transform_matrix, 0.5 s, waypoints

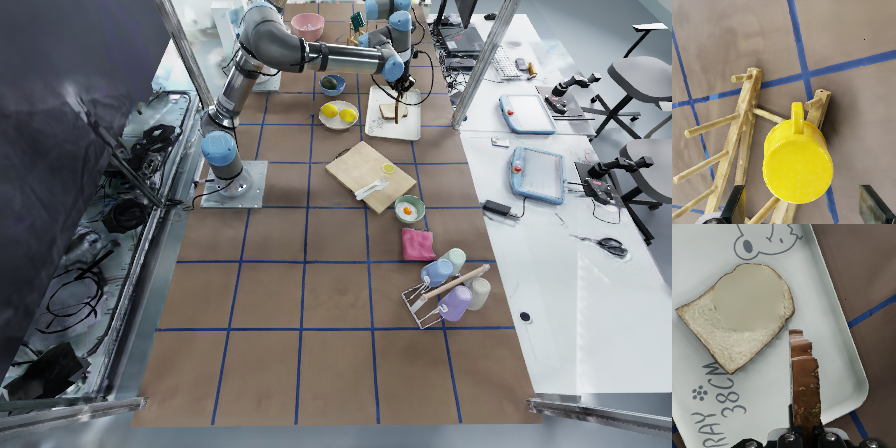R 714 -8 174, 20 2 -98, 86 -48 17, 9. L 709 435 148, 0 51 -86, -21 -84 -50, 78. Camera 423 -1126 1010, 1 49 -87, 100 0 1
right matrix: 0.467 0.861 0.201 0.714 0.878 -0.479 0.015 -0.008 0.109 0.169 -0.980 0.174; gripper: 0.009
left matrix: 0.979 -0.206 0.001 0.709 -0.177 -0.842 0.509 0.435 -0.104 -0.499 -0.861 0.148; gripper: 0.078

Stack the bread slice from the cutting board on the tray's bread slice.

right matrix: -0.067 0.965 0.255 0.745 0.998 0.060 0.037 0.078 0.021 0.257 -0.966 0.161; gripper: 0.008
left matrix: 0.979 -0.204 0.001 0.709 -0.176 -0.842 0.511 0.435 -0.104 -0.500 -0.860 0.148
